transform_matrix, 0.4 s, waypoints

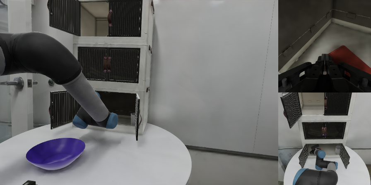R 955 102 58, 69 40 -60, 50 -87 0, 1. Camera 45 -376 351, 98 16 -11, 17 -98 5
matrix: 0.519 0.501 0.693 0.955 0.300 -0.865 0.401 0.102 0.801 0.000 -0.599 0.058; gripper: 0.001

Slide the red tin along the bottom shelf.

matrix: 0.536 0.504 0.677 0.966 0.311 -0.863 0.397 0.101 0.785 -0.002 -0.619 0.047; gripper: 0.000
